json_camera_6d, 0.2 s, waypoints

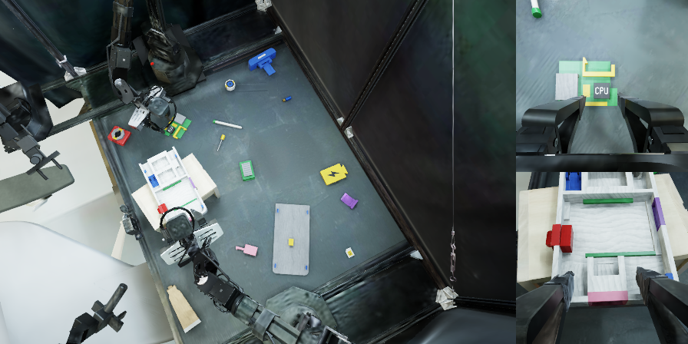R -195 119 869, -41 -55 73, 87 -47 14, 48. L -307 -155 1104, 41 48 78, -46 84 -28, 38. Camera 1037, 0 -30 -95
{"right": {"position": [-0.195, 0.119, 0.869], "rotation": [-0.267, -0.692, -0.670, 0.871, -0.471, 0.138], "gripper": 0.048}, "left": {"position": [-0.307, -0.155, 1.104], "rotation": [0.787, 0.248, -0.565, -0.464, 0.842, -0.276], "gripper": 0.038}}

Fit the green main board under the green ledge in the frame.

{"right": {"position": [-0.197, 0.117, 0.872], "rotation": [-0.268, -0.691, -0.672, 0.869, -0.474, 0.141], "gripper": 0.048}, "left": {"position": [-0.302, -0.150, 1.112], "rotation": [0.786, 0.245, -0.568, -0.461, 0.844, -0.273], "gripper": 0.038}}
